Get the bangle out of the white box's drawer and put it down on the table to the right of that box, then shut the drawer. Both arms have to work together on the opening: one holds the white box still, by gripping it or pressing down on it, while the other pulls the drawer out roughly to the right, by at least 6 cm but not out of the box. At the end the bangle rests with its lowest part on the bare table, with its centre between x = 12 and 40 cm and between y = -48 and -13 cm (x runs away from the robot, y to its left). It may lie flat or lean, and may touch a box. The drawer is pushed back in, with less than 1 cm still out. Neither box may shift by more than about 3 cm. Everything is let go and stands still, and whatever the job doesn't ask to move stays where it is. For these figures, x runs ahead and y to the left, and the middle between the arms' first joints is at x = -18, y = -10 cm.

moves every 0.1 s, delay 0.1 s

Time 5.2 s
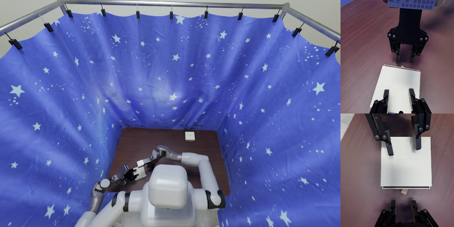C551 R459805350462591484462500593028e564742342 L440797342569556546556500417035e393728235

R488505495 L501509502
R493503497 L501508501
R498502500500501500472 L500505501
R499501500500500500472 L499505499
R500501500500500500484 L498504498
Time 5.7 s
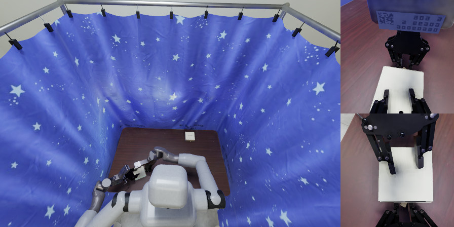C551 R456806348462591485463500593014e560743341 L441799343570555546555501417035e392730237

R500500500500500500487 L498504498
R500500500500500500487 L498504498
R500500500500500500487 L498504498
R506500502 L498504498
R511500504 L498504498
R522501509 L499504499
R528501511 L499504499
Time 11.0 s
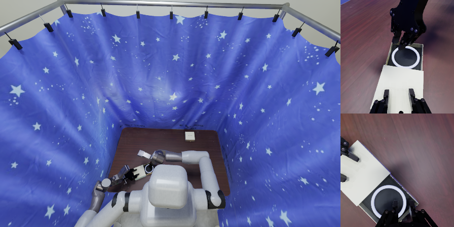C551 R464801358468594513539501592020e564734346 L440799343569556546555500417035e392729237

R498511499e495484507
R500506503
R502507502
R503507500e497488505
R503507500e497485506
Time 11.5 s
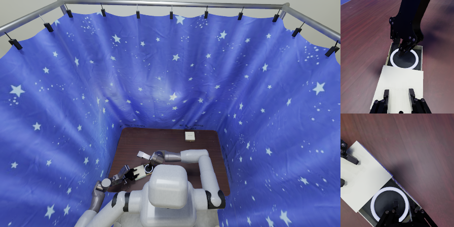C551 R462803358466593513539502592018e563731348 L441798343569555546555500417035e392729236

R506506502501500497481
R503503501501500498481
R502502500500500499491
R501501499500500500494
R501501500500500500494
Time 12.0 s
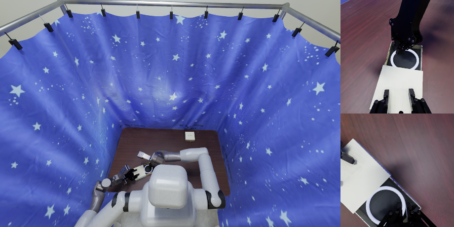C551 R463804358468594514540500592007e563727349 L440799343569556546555500417035e392729236

R501502500500500500494
R504498502
R506494504
R505487504
R501481502e500480506
R502480502e502477506
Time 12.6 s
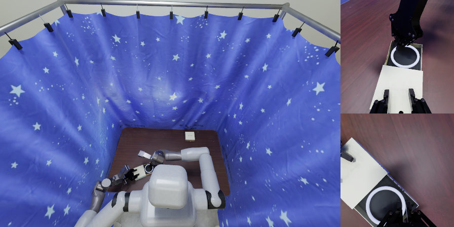C551 R465801359468594512540501592007e564725350 L440799343569556546555500417035e392729236

R506481504
R505489502
R502496502
hold
hold
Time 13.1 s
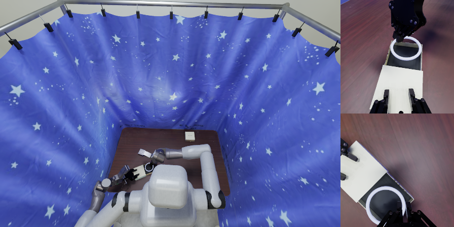C551 R466796360468594514540500592007e568719351 L440799343569556546555500417035e392729236

R515499503500496500494
R529498505500493500494
R539498509501493499494
R539499509500493499494e534476498
R528499506500495500494e522475499
R529499510502496499494
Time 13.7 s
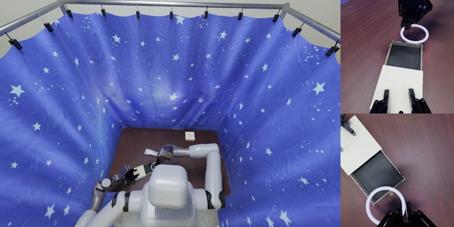C551 R481796363467594509529501596007e580714350 L440799343569556546555500417035e392729236

R533499507501494499494
R531500507500496500494
R531500508500496500494
R534502507500494500494e524480491
R530502508501495499494e520482492
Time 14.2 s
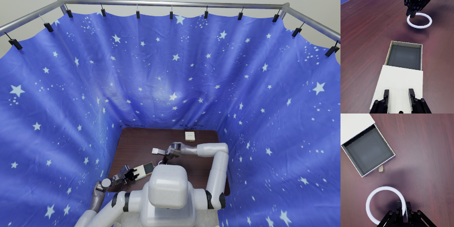C551 R496796365466594506518501598007e591706347 L440799343569556546555500417035e392729236

R531503508501495499494
R533505506500494500494
R531505507500496500494
R527509506500496500494
R524512505500495500494
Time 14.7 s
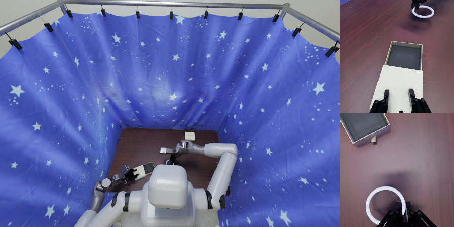C551 R509798368465594503508500600007e600700342 L440799343569556546555500417035e392729236

R524513505500496499494
R514507504
R507508502
R504511501500498500494
R505513500
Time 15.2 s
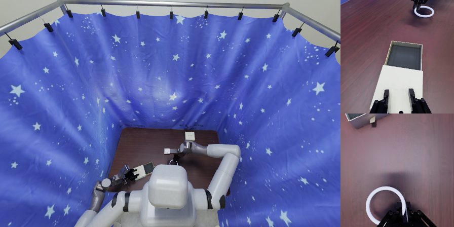C551 R516803369466594501503500600007e603700340 L440799343569556546555500417035e392729236

R504511500e502509499
R503508500500499500494e502508499
R502506500
R502506500
R501508500
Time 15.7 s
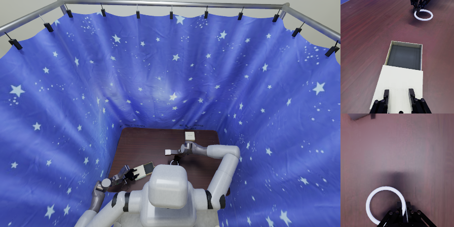C551 R517807369466594501502500600007e603703340 L440799343569556546555500417035e392729236

R501507500
R500503500500500500514
R500500500500500500514
R500499500500500500511
hold
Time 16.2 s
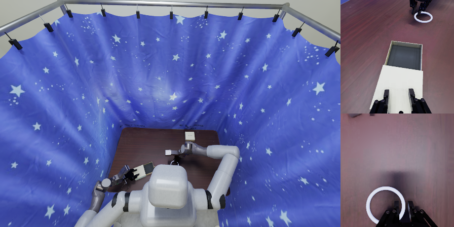C551 R517808369466594500502500600018e603703341 L440799343569556546555500417035e392729236

hold
hold
R500491500500496500500
R500483500500492501500
R485484498501491502508
R472490493500492502508
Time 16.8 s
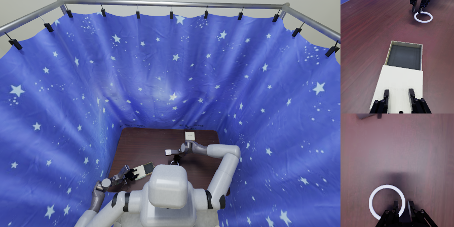C551 R516804369465594498494500600021e601701341 L440799343569556546555500417035e392729236

R473495492500494501506
R473497492500494501500
R469499490500493501500
R470499490499494501500e482510509
R470500490499494501500e482512509
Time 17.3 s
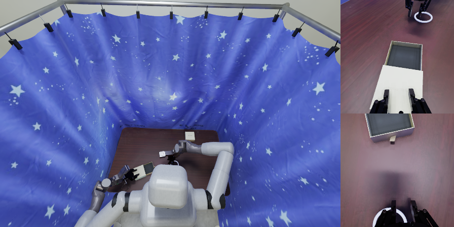C551 R501802364464593493482500598026e592701346 L440799343569556546555500417035e392729236

R467501490500493502500
R469501489500494501500
R470503489499494501500
R467504489499493501500
R470504490500494501500
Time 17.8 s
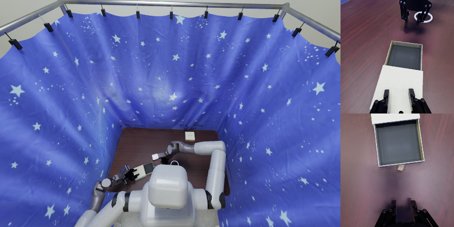C551 R486803360463592489472501596026e582706350 L440799343569556546555500417035e392729237

R472505490500493502500e478512504 L500501500
R471507489500491502500e477513504 L500503500
R472506488499495501500 L500503500
R474504489 L500502499
R472502489 L500502499
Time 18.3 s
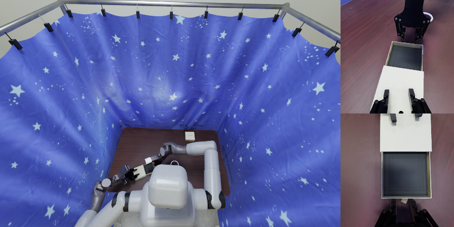C551 R473806355463592485463500593026e570710352 L440799343569555546555500417035e392729237

R471500488 L500502499
R476499489 L500502499
R481500492e488513499 L500502499
R483501493e490514498 L500502499
R484500492 L500502499
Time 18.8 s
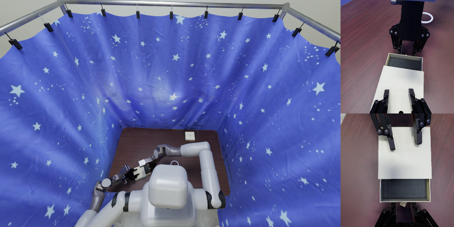C551 R462806351463592485463500593026e562714352 L440799343569555546555500417035e392729237

R487500494 L500502499
R490500496 L500502499
R494500497 L500502499
R494500497 L500501499
R493500498e497510498 L500500499
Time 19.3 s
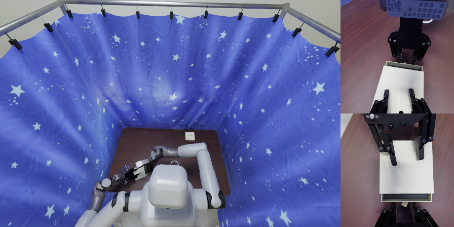C551 R458806349463592485463500593026e558717352 L440799343569555546555500417035e392729237

R492500497e497511498
R492500495 L500499498
R495500497
R498500499
L502500499
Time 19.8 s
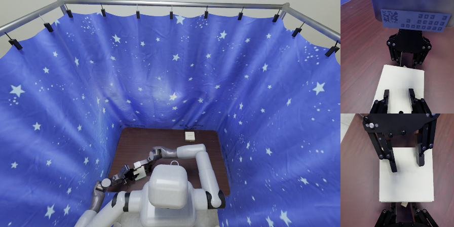C551 R456806348463591485463500593026e558719351 L440799343569556546556500417035e393729236

L502500499
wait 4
R505496502 L500493499
R511492504 L499488498
R519479508500500500540 L493478494501500500535
R524469510500500500540 L488472489501500500535
R524460512501500501532 L482470484501500500524
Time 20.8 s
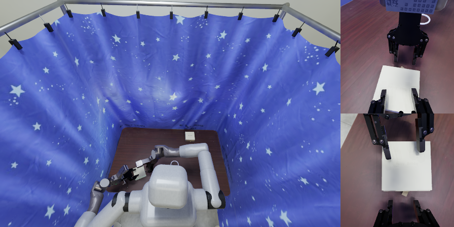C551 R462799350463591484463501593057e563715352 L438792340569556545555499417064e394726233

R524457512501500500512e529480500 L479471481501499500506
R514472508e518490499 L486482489
R503490504 L495493498e507502494
L500497501e503505499
L500497502
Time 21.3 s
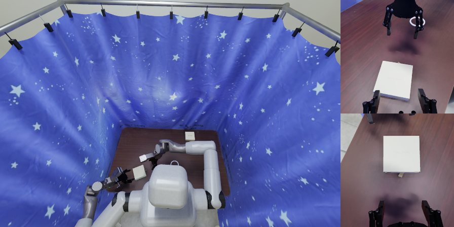C551 R468788354462592485463500593069e571709352 L433786335569556546556499417069e399722227

L500497502
L500497502
L501497502
L501497502
L500497502
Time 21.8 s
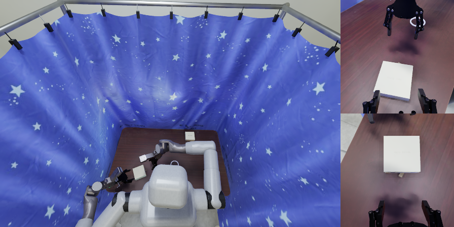C551 R468788353463592485463500593069e571710352 L433786335569556546556499417069e399723226

L500498502
L500498502
L500497502
L500497502
L500498502
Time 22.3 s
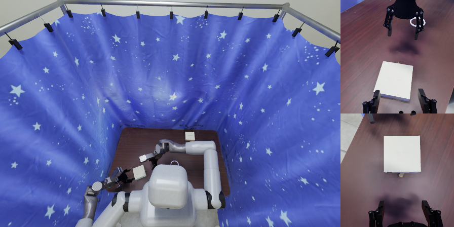C551 R468788353463592485463500593069e571710352 L433786335569556546556499417069e399723226

L500498501
L500497501
L500498502
L500498502
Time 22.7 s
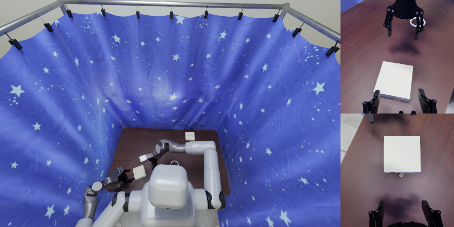C551 R468788353463592485463500593069e571710352 L433785335569556546556499417069e399723226

L500497502
L500497501
L500498501
L500498502
L500498502
L500498502
done
